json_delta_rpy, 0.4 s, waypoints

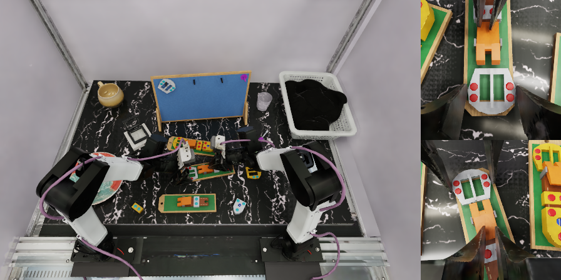R 299 -42 44, 5 91 -41, 100 -6 1, 9. L 275 41 28, 16 -83 -54, -98 -19 1, 61. Camera -124 -21 889, 54 -2 -84, 0 -100 2

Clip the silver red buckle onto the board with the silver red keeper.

{"right": {"position": {"x": -12.5, "y": -12.3, "z": -24.4}, "rotation": {"roll": -3.4, "pitch": 4.1, "yaw": -1.8}, "grip": 0.10}, "left": {"position": {"x": 3.7, "y": -1.5, "z": 0.8}, "rotation": {"roll": 0.0, "pitch": -0.9, "yaw": 0.7}, "grip": 0.59}}
